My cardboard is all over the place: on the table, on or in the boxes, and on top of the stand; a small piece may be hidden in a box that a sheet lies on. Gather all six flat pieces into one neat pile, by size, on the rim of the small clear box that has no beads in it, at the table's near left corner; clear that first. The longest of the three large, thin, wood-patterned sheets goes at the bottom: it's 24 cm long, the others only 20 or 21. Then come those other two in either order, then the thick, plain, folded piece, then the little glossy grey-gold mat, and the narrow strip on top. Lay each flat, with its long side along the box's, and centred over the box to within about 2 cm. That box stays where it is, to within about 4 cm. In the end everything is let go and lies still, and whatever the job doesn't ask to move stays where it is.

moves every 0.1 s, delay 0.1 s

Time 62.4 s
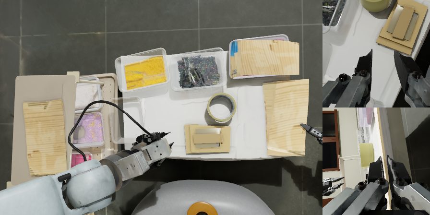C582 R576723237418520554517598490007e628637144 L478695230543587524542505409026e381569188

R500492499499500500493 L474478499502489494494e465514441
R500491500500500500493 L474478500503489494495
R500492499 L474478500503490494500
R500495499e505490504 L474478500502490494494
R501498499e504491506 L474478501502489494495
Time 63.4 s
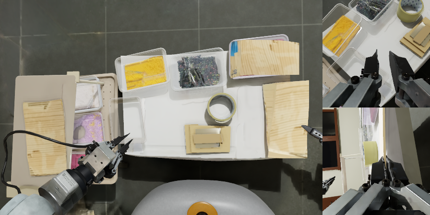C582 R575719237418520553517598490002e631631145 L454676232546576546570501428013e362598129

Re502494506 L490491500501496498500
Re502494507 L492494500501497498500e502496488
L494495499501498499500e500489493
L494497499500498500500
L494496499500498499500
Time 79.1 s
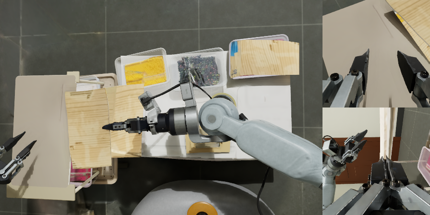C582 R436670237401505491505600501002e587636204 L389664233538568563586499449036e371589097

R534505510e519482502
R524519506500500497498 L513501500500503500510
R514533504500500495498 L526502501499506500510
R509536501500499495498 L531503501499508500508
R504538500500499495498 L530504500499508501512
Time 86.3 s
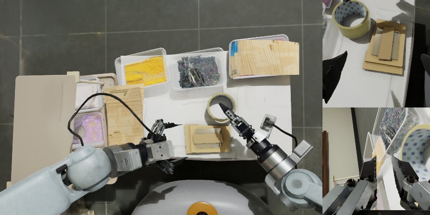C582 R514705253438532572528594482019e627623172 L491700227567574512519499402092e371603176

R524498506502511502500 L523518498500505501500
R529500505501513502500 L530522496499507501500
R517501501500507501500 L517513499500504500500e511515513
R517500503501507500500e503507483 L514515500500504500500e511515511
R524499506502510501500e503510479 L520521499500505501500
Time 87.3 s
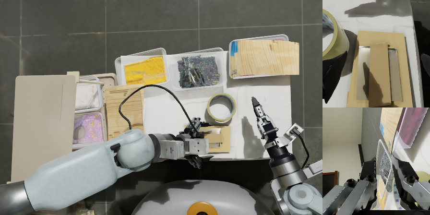C582 R538704258467525591515597479020e629630159 L513721225567575500500499400092e389618195

R537503507501516502500 L500508501
R526501506501511502500 L498500502
R525503508502511502500e493517481
R531506511503515502500e487526476
R524507507501512501500
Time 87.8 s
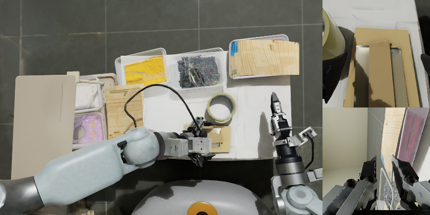C582 R553705262488521597507598480020e626637149 L514725225566575499499499400092e392621196

R520510509501511501505
R521511513502512501505
R519513512501511501500e478528482
R515512510501509501500e478527479
R515512508500509501500
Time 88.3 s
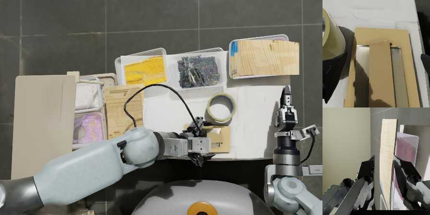C582 R563709267507518598502598481024e618649143 L514725225566575499499499400092e392621196

R511510507500507500500
R508507506501505501500e484515488
R507505506501504501500e483515485
R509508503499504501500
R508506504500504500500
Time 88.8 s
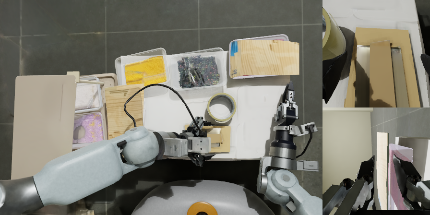C582 R567713270516518597498598482024e610657138 L514725225566575499499499400092e392621196

R506505504500504500500e484512490
R504505504e483513487
R505504501
R505503500
R502501500
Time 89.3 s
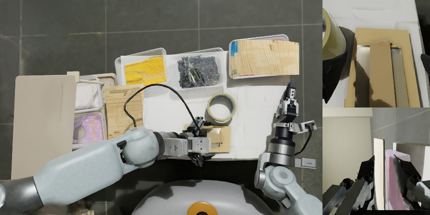C582 R568715272520518596497598482024e604661135 L514725225566575499499499400092e392621196

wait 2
R502502507 L504506500
R503503514 L507511500
R504501520e487509505 L506512498
R504502520501501500500e484511503 L501510498
R506504518 L499509499
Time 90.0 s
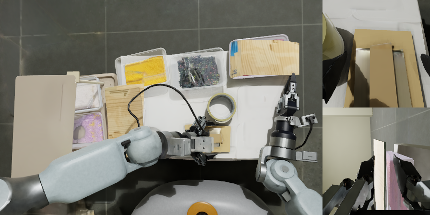C582 R569716277520518596498598483024e602663137 L516727226566575499499500400092e394622197

R505504517 L500509499
R504500513 L500506498
R502499506500500500486e491505497 L500504498
R500500501500500500486e492505494 L500503498
R502501499500501501489 L500503498
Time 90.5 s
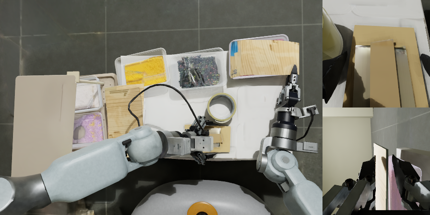C582 R571717283520517596498598483018e598665139 L516729226566575499499500400092e394623197

L500503498
L500503498
L501502498
hold
R500496500 L500500499499500500482
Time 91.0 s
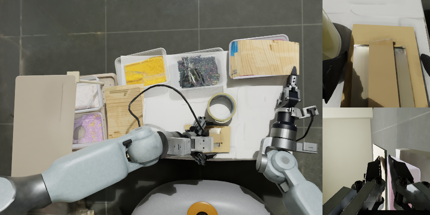C582 R571717282521517596497598483011e597666138 L516730225566575499499499400092e394624197

R500492500 L500500500499500500482
R500492500 L500500500500500500486
R501493500e494503491 L500500500500500500489
R501493500e491505489 L500500500500500500489
R500494499 L500500500500500500489
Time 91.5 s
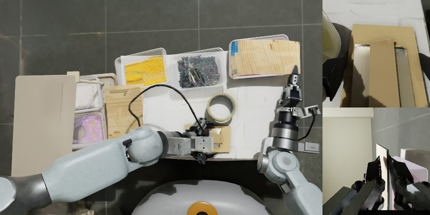C582 R571714283520517596498598483011e597666136 L516730225566575499499499400086e394624197

R499493500500500500489
R499492500500500500489
R500492500500500500494e492504490
R500496499e490505490
hold
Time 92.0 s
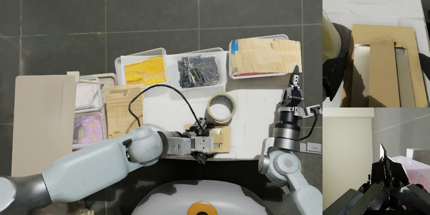C582 R571711283520517596498598483002e595667134 L516730225566575499499499400086e394624197

hold
hold
hold
L495486499
L490472498
L490464499
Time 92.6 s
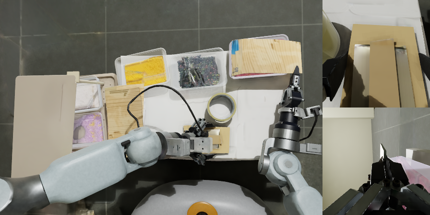C582 R571711282521518596497598483002e593667132 L514727225566575498499499400086e393622196

Re487506492 L489463500500498499490
Re485507490 L486464501500496499490
R502501499 L484466502501495500490
L480471505501489499490
L475475508501484499490e475492466
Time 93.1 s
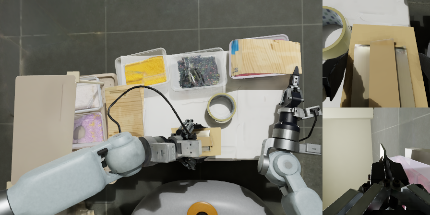C582 R571711282521518596497598482002e590669130 L506711226566575504507499400086e382613189

Re485506492 L481485504500489500490
Re483507491 L485488504500489499490
R501503498 L478488510500484499490
R496487498504500499498 L470489510500481500490
R491472496508500498498 L473488509500481500490
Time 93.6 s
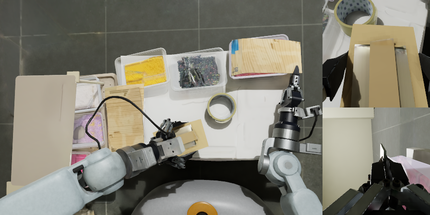C582 R571710282521516596497599484002e587670128 L494705231562575521534499406086e373609176

R478474494508494499498e489502485 L476489507500482500490
R467482494505489500498e494500485 L477489507500484499490
R477491494502492500498 L484491505500489499490
R475493495501489499498 L483492507501489500490
R467498494500485499498 L480491508501486500490
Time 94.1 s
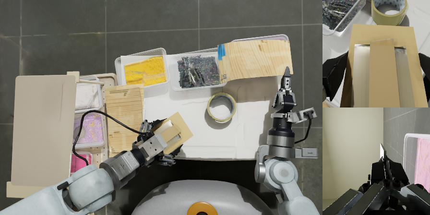C582 R559700280509507599499600493002e587669124 L482701235554575538559499419086e368606166

R473499495500488499498 L483492506500488500490
R472499495500488499498 L484491505500488499490
R467499495500485499498 L479490508500486499490
R473499496501488499498e503499500 L482493506500489500490
R472497497501488499498e501500501 L483492507501488500490
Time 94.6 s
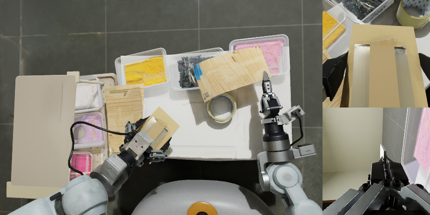C582 R544700277485507599501600493002e594666125 L471697239543575549576499435086e366604160

R467499496500485499498 L479491508501485500490
R474499497500488499498 L483492506500488500490
R474500497500488499498 L483491507500489500490
R466501495500485499498 L478490509501486500490
R473500497500488498498 L482492507501488500490
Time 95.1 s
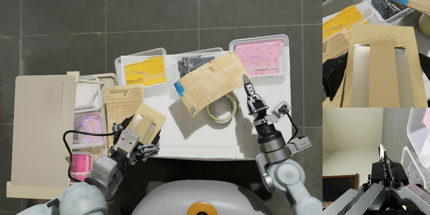C582 R528699275463507593502600493002e597665128 L461694243530575558589499454086e365603158

R473500497500488498498 L484493505500488499490
R466500495500485499498 L479491508500486499490
R473500497501488499498 L482491508501489500490
R473500497501488498498 L482491508501488500490
R466501495500485498498 L478491508500485500490
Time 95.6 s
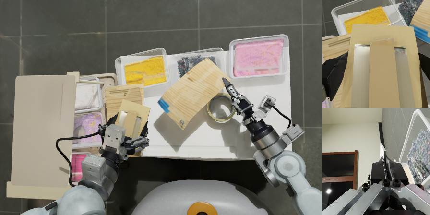C582 R514699272444507582504600494002e599664136 L451691246517575564597499476086e364602157

R472500497500488499498 L484491507501489500490
R473501497501488499498e492504515 L484490509501489500490
R466502494501485499498 L479490509501486500490
R471500497500488499498 L483490510501488500490
R471500498500488498498 L493494505501495500490
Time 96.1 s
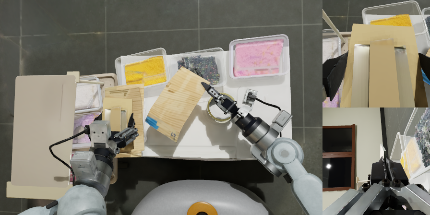C582 R498699269426507567505600496002e598665145 L441688249501576565600499499086e365603158

R465501495500485499498 L499496504e500504498
R469500497501487499498 L500498502e500504497
R470501497501487499498
R465502494500485499498
R469500496500488499498e492494532
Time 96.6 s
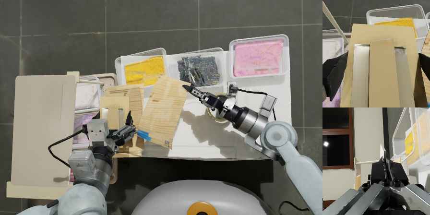C582 R484698267412507548507600497002e595664157 L440687250500575566600499502086e365604158

R469501496501488499498e492491536
R465504493501484498498
R470503495500487498498
R468502497500489498498
R464506495500488497498e481489536
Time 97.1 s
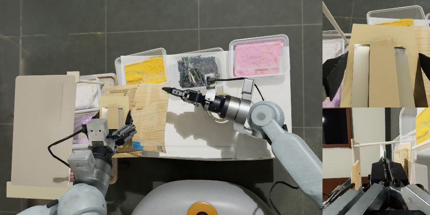C582 R470698264404508528507600498002e589661174 L440687250499575566600499502086e365604158

R459504495500488497498e477486540
R461510496501492494498
R461514495500495493498
R459514494499496493498
R472507496500497495498e486492517
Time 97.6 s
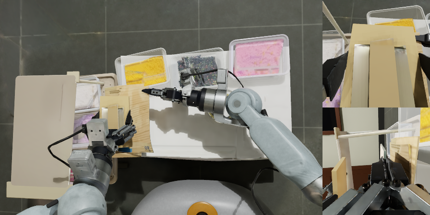C582 R453703263402515516515599498002e580657187 L440687250499575566600499502086e365604158

R482510497500498496498e493489517
R488520497500498493498
R490517496500499492514
R490506495500498492508
R493500496499498490509e505486514
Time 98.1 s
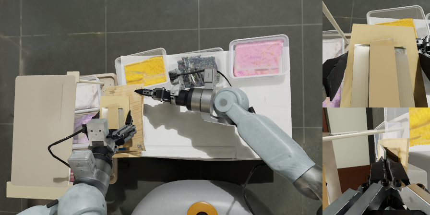C582 R447710263404525515525597496007e577654192 L440687250499575566600499502086e365604158

R495498498499498488500e507482517
R495499495501497487505
R493498494500497488500
R499496497500497493500e502488510
R506494501501498498500e506488509
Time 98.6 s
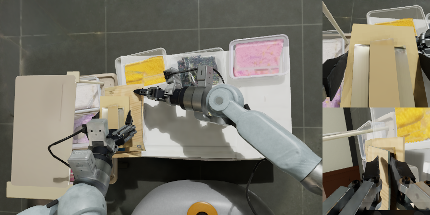C582 R447711263411544514543590493014e580648197 L440687250499575566600499502086e365604158

R506499501
R504499500
R502496500502497500500
R504497501e503491506
R501498500e501490508
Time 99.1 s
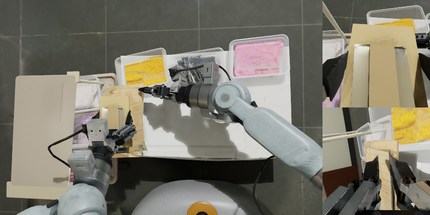C582 R452710265411544514544590493015e583644200 L440687250499575566600499502086e365604158

R501500500
R501499499
R502498500
R502498500
R500497499e500492506
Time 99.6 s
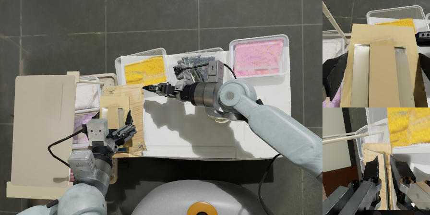C582 R455711266412545514544590493015e585641201 L440687250499575566600499502086e365604158

R498498499e499492506
R497499498
R494499497
R494498497
R494498497
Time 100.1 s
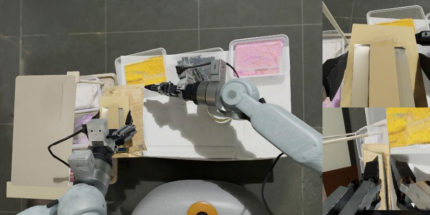C582 R456711267412545514544589494015e586639203 L440687250499575566600499502086e365604158

R494498497
R494498497
R496499498
R499501498
R499501499
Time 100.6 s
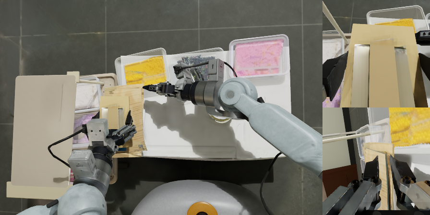C582 R455710266411545513544589495015e586639203 L440687250499575566600499502086e365604158

hold
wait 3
R513492500500502502500
R526485501500503504500
R531484502501504505500
R530484501501504506507 L500514500
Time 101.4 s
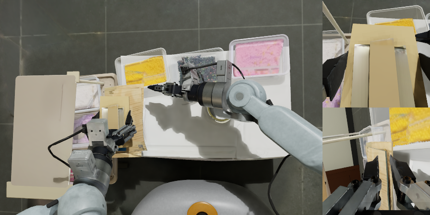C582 R461707266410542515541591494015e591638200 L440687250499575566600499502086e365605158

R531485498501503506507 L500529500
R532488500501503505506e526490489 L499535498
R531488500501503505508e524489490 L498534499
R528488499501503504506 L498532500
R526489501501503504500 L498530498
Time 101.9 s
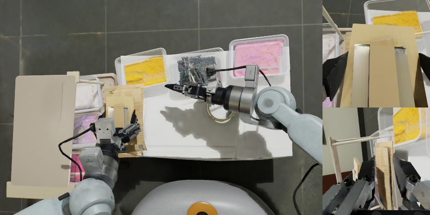C582 R476700266408533521532595494024e603635194 L441699251500574567600499501086e367609161

R519492499500502504500 L498522499
R510497499 L499517500
R503499499 L499515500
Re501492505 L499514499
Re501491507 L499512499
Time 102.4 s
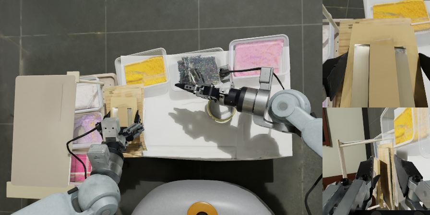C582 R482697266407529524528596493026e608633191 L441708251499575566600499502086e369613163

L499510500
L499507500
L499507499e501506497
L499508499e501507497
L499508500
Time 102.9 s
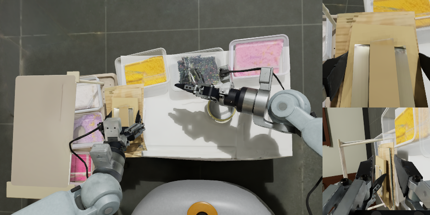C582 R482697266407529523528596493026e608632192 L441712250499575566600499502086e369615163

Re500493506 L499504501
R500499501e500493505
R500500500
hold
hold
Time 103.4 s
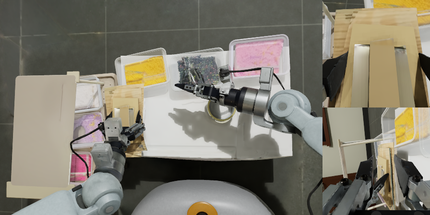C582 R482697266407529524528596494026e608630193 L440714250499575566600499502086e370616163

hold
hold
hold
hold
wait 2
L500500500500500500514
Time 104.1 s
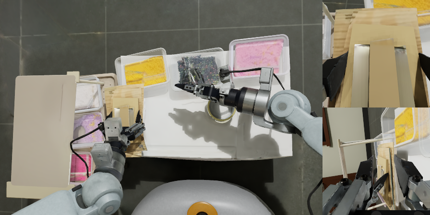C582 R482697266407529524528596493026e608630193 L440714250499575566600499502086e370616163

L500500500500500500507
L500500500500500500506
hold
hold
hold
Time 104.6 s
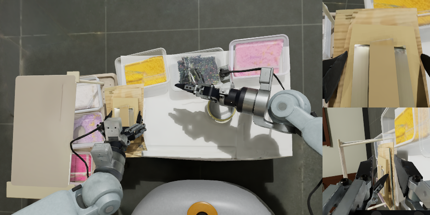C582 R482697266407529524528596493026e608630194 L440714250499575566600499502092e369616163

hold
L500483499
L500467498
L501452493
L502450483
L503450477
L504450476
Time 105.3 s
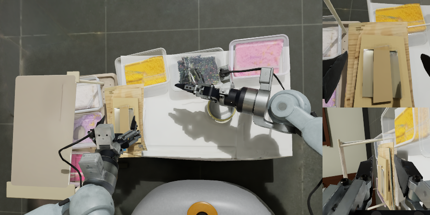C582 R482697266407529524528596493026e608630194 L440697245499575566600500502092e366608158

L504469486
L503488495
L499498499
hold
hold
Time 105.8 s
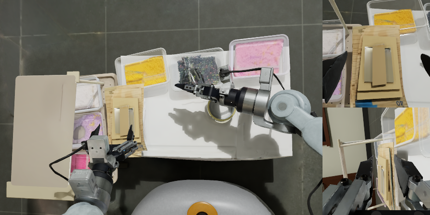C582 R482697266407529524528596493026e608630194 L441687240500575566600499502092e364603153

hold
hold
hold
hold
hold
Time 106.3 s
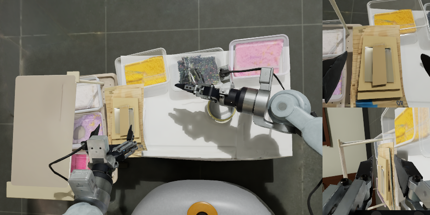C582 R482697266407529524528596493026e608630194 L440686240500575566600499502092e364602153

hold
hold
hold
hold
hold
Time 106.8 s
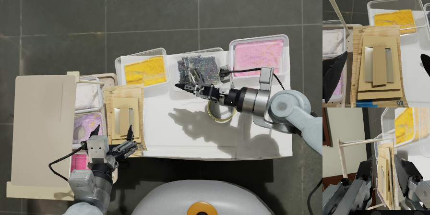C582 R482697266407529524528596493026e608630194 L440686240499575566600499502092e364602153

done
